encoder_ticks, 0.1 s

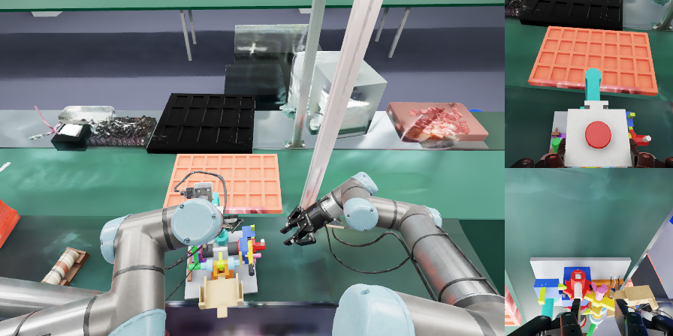R joints 79 -91 121 -94 -51 239, 388 -78 162, -20 68 -70, -97 -22 6, 41. L joints 16 -127 119 -86 -60 -262, 324 140 331, 50 8 -86, 16 -99 0, 61. Camera -59 10 974, 68 4 -73, 5 -100 0
2942,1008,3420,978,1467,4762,41,2227,604,3402,1074,1369,-937,61

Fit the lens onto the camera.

2942,1008,3419,979,1466,4762,40,2234,603,3413,1056,1363,-930,21
